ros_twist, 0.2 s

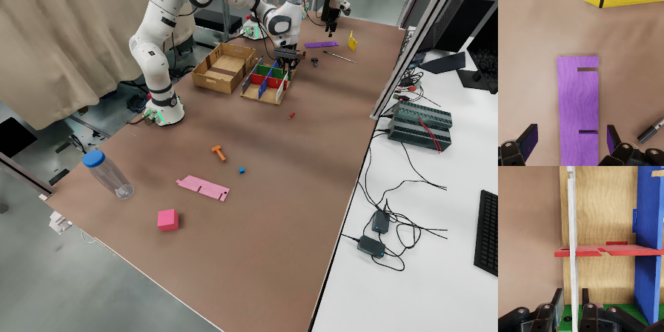R 442 19 100, 1 -1 -100, -99 -13 -1, 26. L 505 651 76, -1 1 -100, 56 -83 -1, 80. Camera 852 -1152 858, -30 50 -81, 88 48 -2

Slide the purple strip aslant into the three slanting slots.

right_twist: {linear: {x: 0.000, y: 0.000, z: 0.000}, angular: {x: 0.00, y: 0.00, z: 0.00}}
right_gripper: {position: 0.026}
left_twist: {linear: {x: 0.000, y: -0.002, z: 0.002}, angular: {x: 0.01, y: -0.01, z: 0.01}}
left_gripper: {position: 0.080}
